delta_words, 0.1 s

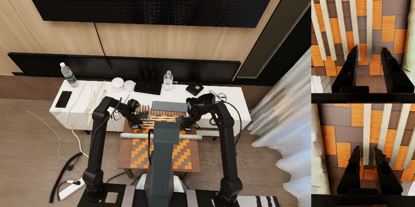R 182 1024 504, -37 93 -1, -2 0 100, 16. L -89 1021 508, 41 91 -2, -5 1 -100, 35. Camera 1049, 1 83 56, 100 -1 0

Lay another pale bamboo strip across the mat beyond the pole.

R up 23 tipaway 0 open 6 L left 2 up 21 away 1 tipleft 1 open 40
